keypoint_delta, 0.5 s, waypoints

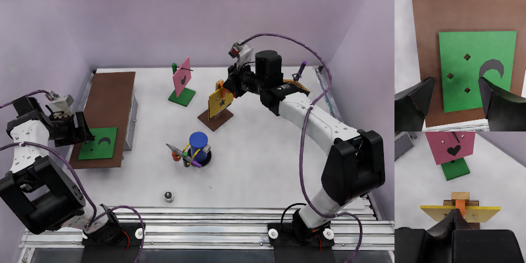R 83 589 577, -65 36 67, 72 0 69, 0. L -424 695 428, 13 80 58, 98 -20 5, 64. Camera 827, -2 84 54, 100 3 0

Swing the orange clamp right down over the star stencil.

R507508495503496505504497505 L499504503508498499500503501
